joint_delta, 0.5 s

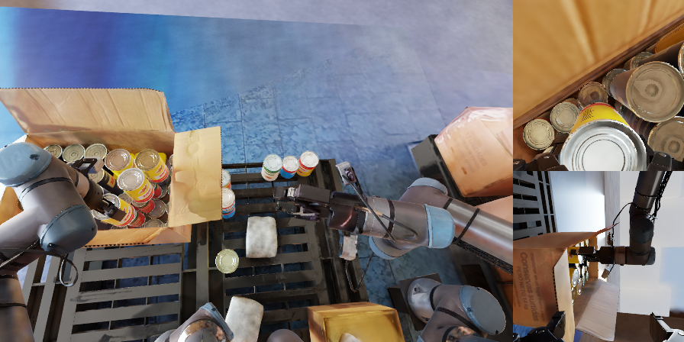R joints 125 -88 116 -195 -57 84, 337 119 619, 38 91 -19, 7 18 98, 88. L joints -60 -82 -109 -79 90 69, 434 546 415, 1 0 -100, 62 78 0, 73. Camera 208 215 1102, 38 -13 -92, -17 -98 7

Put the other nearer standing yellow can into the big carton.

R500501500500500500500 L499498496506500500460
